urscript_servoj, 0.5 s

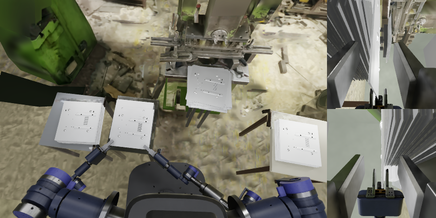R joints 95 -98 -125 -59 -3 -24 90, 289 149 106, 61 79 -1, 0 -1 -100, 30. L joints 120 72 -74 -76 5 -49 -101, 316 365 106, 73 -68 -1, 0 -1 100, 30. Camera 71 50 1347, 36 0 -93, 3 -100 2
servoj([1.6577, -1.7114, -2.1807, -1.0238, -0.0559, -0.4169, 1.5732]) # right
rq_move(170) # right
servoj([2.0862, 1.2610, -1.2880, -1.3303, 0.0950, -0.8524, -1.7715]) # left
rq_move(171) # left

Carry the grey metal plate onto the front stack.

servoj([1.6630, -1.7156, -2.1796, -1.0154, -0.0559, -0.4185, 1.5732]) # right
rq_move(169) # right
servoj([2.0815, 1.2631, -1.2864, -1.3303, 0.0951, -0.8466, -1.7722]) # left
rq_move(172) # left
